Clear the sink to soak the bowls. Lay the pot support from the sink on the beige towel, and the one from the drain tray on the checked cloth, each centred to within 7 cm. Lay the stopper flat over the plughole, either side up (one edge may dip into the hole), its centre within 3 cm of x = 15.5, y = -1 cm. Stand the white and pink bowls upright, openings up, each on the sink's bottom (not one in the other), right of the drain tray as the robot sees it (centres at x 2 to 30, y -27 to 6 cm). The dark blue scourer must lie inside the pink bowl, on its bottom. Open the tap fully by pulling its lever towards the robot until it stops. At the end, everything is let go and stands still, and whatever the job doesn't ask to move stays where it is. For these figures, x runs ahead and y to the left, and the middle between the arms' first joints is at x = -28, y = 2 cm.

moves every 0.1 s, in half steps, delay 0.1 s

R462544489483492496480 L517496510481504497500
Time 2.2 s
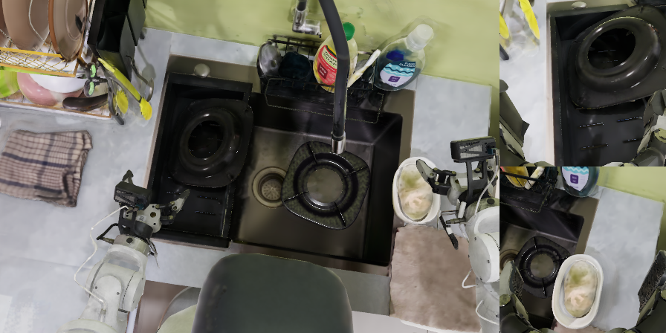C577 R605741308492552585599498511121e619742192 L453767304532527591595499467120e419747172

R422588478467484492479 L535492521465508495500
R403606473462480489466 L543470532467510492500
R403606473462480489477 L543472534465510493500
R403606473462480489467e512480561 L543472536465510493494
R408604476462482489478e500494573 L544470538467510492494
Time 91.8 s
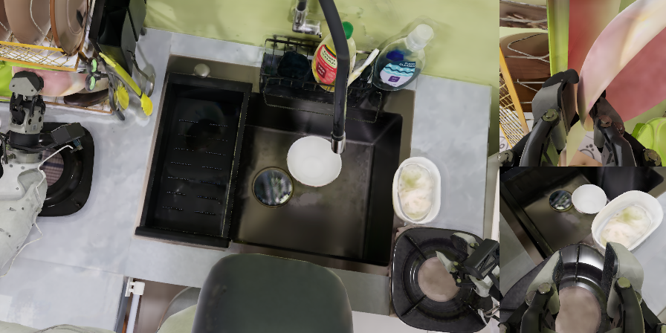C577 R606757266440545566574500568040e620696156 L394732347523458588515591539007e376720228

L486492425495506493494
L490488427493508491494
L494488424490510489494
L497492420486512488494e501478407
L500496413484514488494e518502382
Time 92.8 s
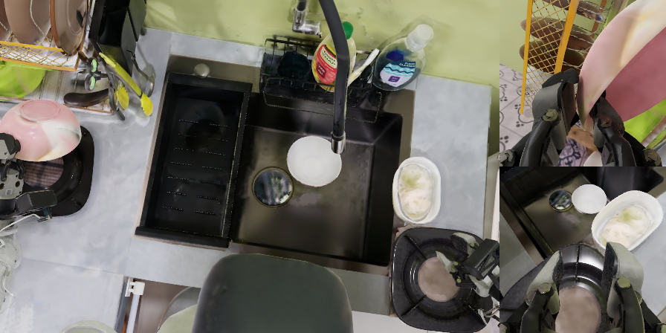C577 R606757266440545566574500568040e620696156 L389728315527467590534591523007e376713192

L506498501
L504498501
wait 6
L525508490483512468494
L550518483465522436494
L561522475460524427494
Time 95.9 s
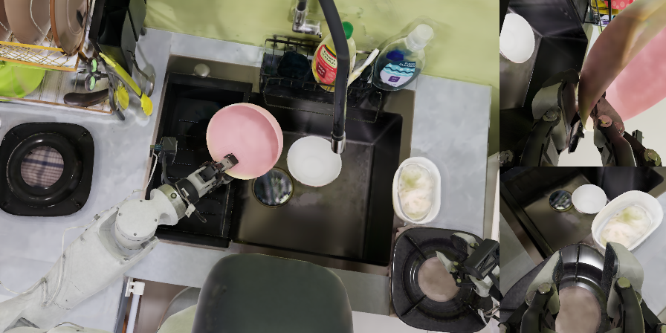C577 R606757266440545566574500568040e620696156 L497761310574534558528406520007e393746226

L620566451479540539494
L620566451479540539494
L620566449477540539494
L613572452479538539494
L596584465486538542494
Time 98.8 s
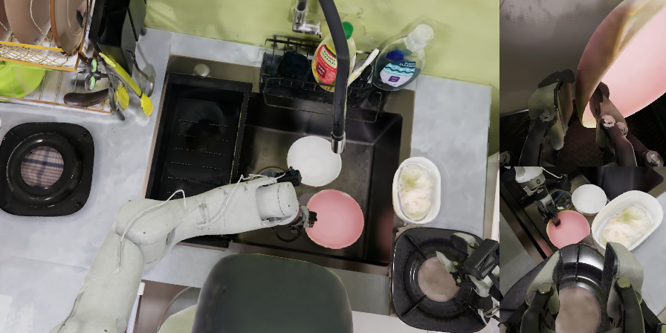C577 R606757266440545566574500568040e620696156 L541834288546588492589455508023e452739271

L500500500500500500506
hold
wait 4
L490470501
L478440505
L475412526508506501500
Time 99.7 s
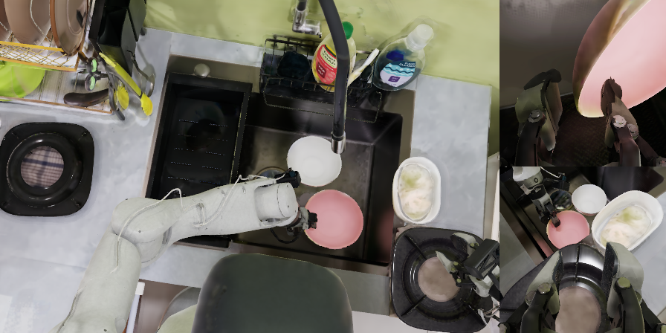C577 R606757266440545566574500568040e620696156 L540831287546589491589455509037e449737272

L476400534514514502500
L482384559532536510507
L485376581549554515507
L489370594557562518510
L487374593555564521507
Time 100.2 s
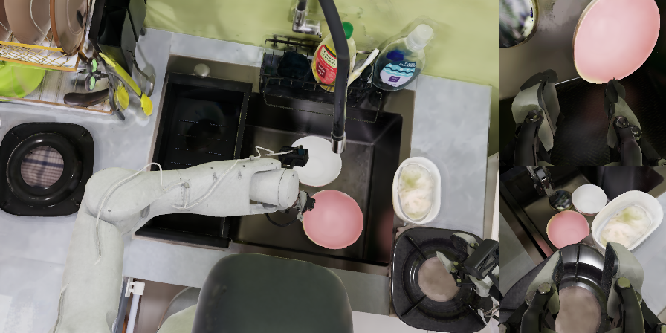C577 R606757266440545566574500568040e620696156 L535804299537593501589465471044e444718283

L487380599553568521512
L486384603554570523509
L484390605554572525513
L486396603550572525509e507414491
L486398603550570525513e498432488
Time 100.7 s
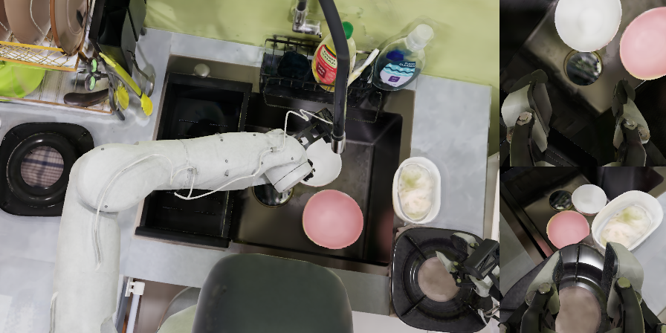C577 R606757266440545566574500568040e620696156 L533775322527593524552507415062e449686286

L488398601548568524509
L487408595546570526511
L486420591544572528507
L486446577539574533508
L487466566535574537505e501488496
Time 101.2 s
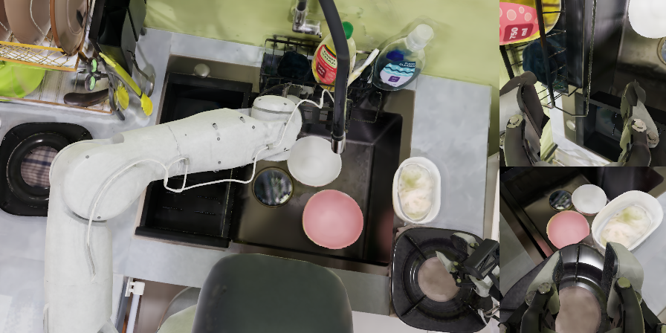C577 R606757266440545566574500568040e620696156 L532754344529586542481549415079e449671283

L488484556532574540505e506500499
L491496550528572541500
L488500548528574543505
L489494550528574543500
L490502558528568541500
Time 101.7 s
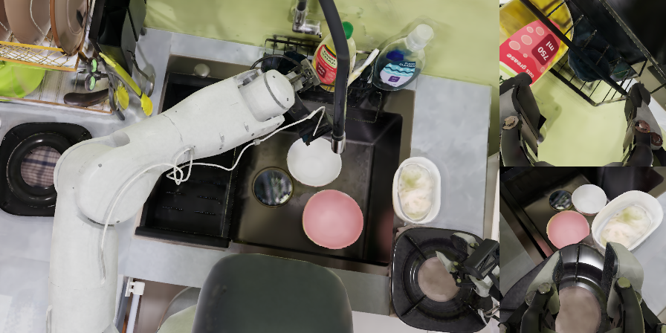C577 R606757266440545566574500568040e620696156 L531753355529584545417546469086e453670282

L498508561527564537500e540528500
L506532560515534520500e540560509
L516550554503506504500
L514536530
L505512509
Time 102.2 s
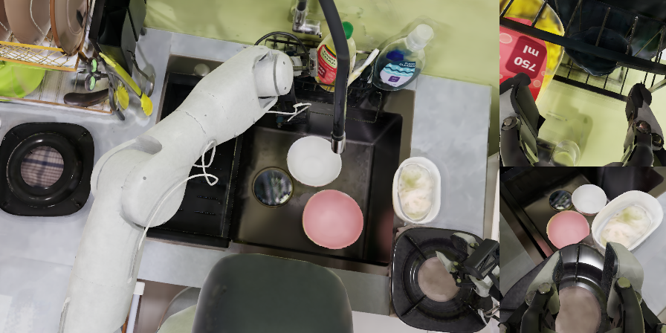C577 R606757266440545566574500568040e620696156 L533759368529584547405529506087e463680282

hold
hold
hold
L501514504499508506500
L499532506500514514500
L499538506500510512500
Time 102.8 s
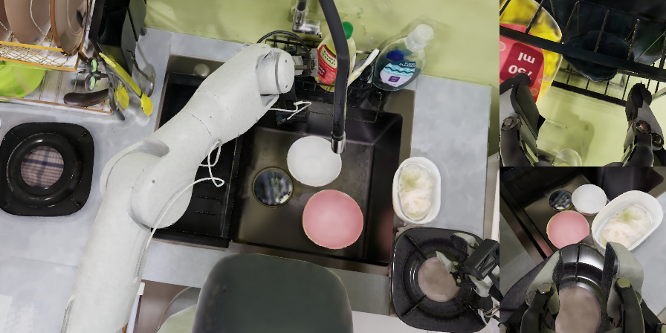C577 R606757266440545566574500568040e620696156 L533761369528584546404526510087e466684282

L503536504499508506500
L505528505
L507526505
L508522503
L506524503
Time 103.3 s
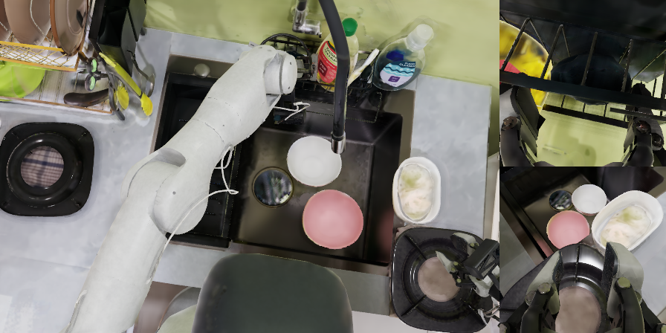C577 R606757266440545566574500568040e620696156 L534769370526586544404522514087e471694281

L504516499
L504510497
L501506496
L501504496
L501504496
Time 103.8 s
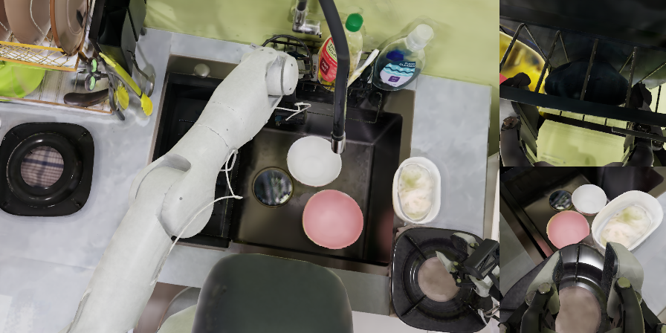C577 R606757266440545566574500568040e620696156 L534771371526586545403522514088e473698280

hold
hold
hold
hold
L498500500500500500460
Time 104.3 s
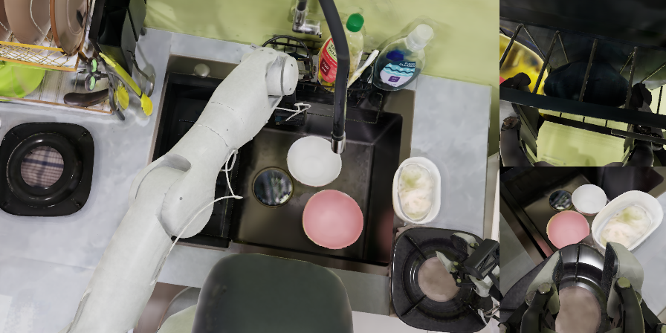C577 R606757266440545566574500568040e620696156 L534771370526586544404522514088e473698280

L496500501500500500460
L496500501500500500460
L498496502500500500474
L498496502500500500477
L498498502502498500477
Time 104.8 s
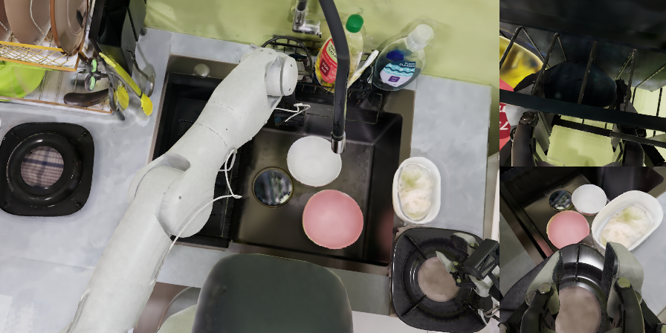C577 R606757266440545566574500568040e620696156 L534771370526586544404522515054e472698280

L498500502502498500477
hold
hold
hold
hold
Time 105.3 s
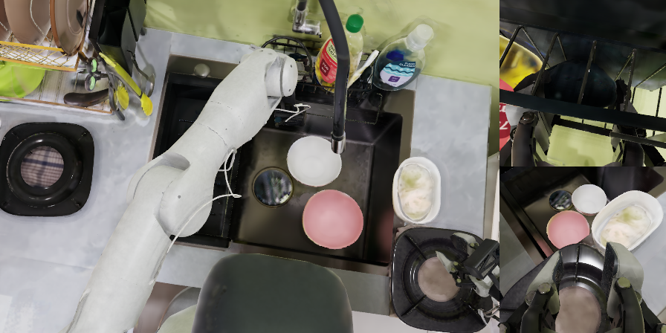C577 R606757266440545566574500568040e620696156 L534772370526586544404522514054e472696281

L494472499
L490446497
L488428498
L487428494
L484426474500502500490
L484424454
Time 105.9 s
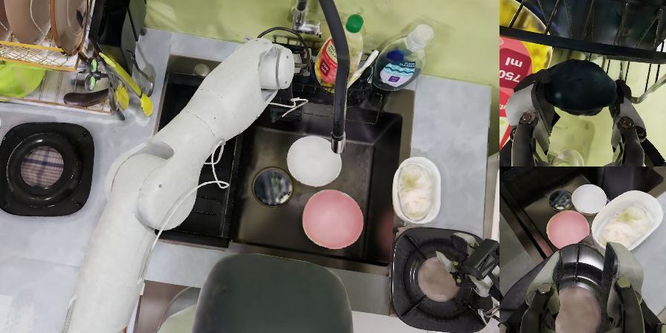C577 R606757266440545566574500568040e620696156 L531758368526586544403522514054e465682282

L494446414504514501490
L506468384506526501490e427412482
L515490361504534501490e429434484
L522496356506536499490
L527516357508540501490
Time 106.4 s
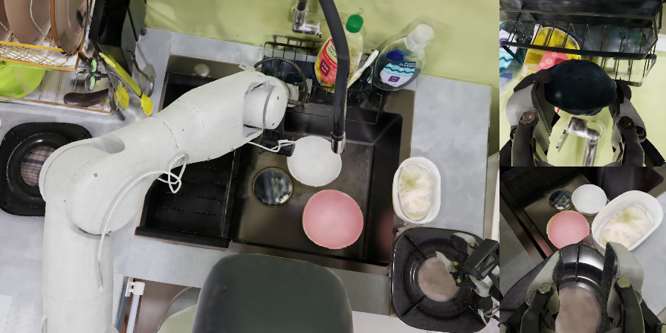C577 R606757266440545566574500568040e620696156 L530749344533584543407520532054e451661278

L527532361508544503490
L533562376506548503490
L538582392506550503490e515532518
L538610412506548503490e530560530
L544622421504546501490
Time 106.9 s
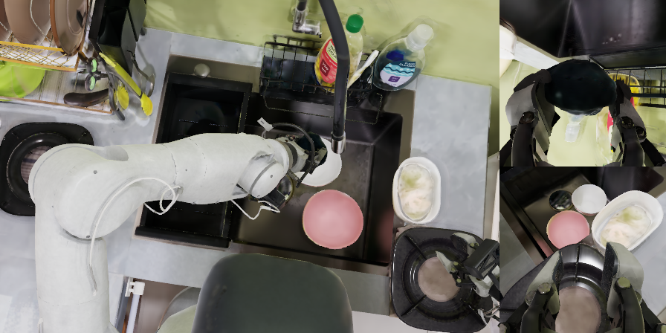C577 R606757266440545566574500568040e620696156 L538762314548581534429514569054e451660277

L539630434503546504490
L539630444505546503490
L540628450505540503490
L539628448505536503490e546612508
L538620452502530502490e535616503
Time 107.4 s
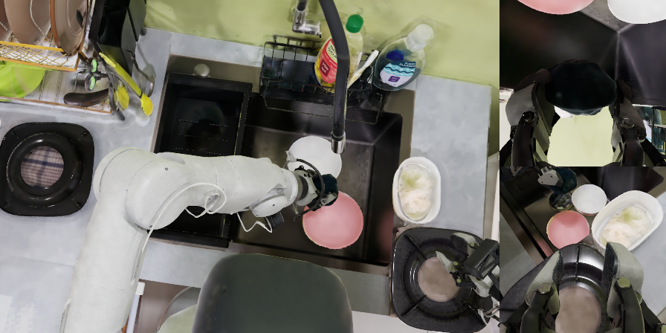C577 R606757266440545566574500568040e620696156 L548793299557580517462507592054e466681281

L536618453498520500490
L536612457500510500490
L537608459
L528596466e509610475
L519586473e498602472
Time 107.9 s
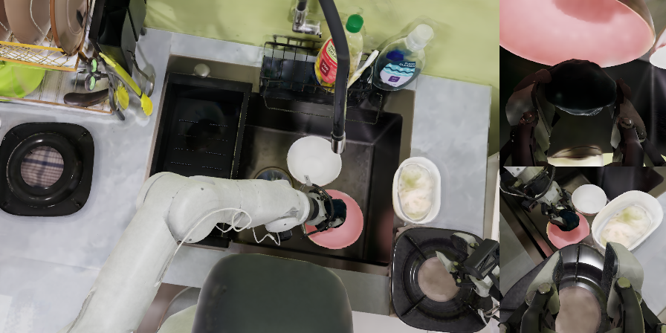C577 R606757266440545566574500568040e620696156 L557820290559580511475505597054e474707278

L508568487
L505556489
L501532494
L499514494
L501504494
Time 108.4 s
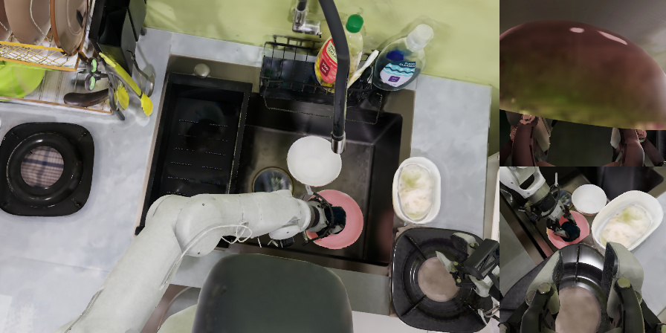C577 R606757266440545566574500568040e620696156 L559833288559580511473506596054e475722273

L499502494
L499502494
L499502494
hold
hold
